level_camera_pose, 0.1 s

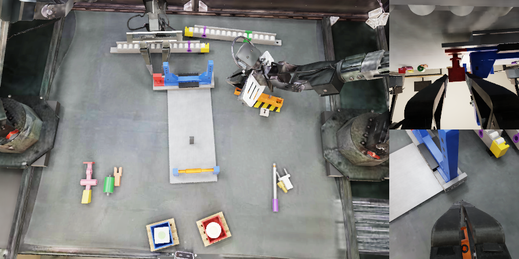R 108 725 369, -66 67 33, 44 -1 90, 0. L -96 720 394, 4 61 -79, 100 0 5, 23. Camera 784, 1 96 29, 100 -1 0
R527681342434567533544499590000 L476680348504561421600500505023

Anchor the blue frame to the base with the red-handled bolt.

L476682348504561421600500505000
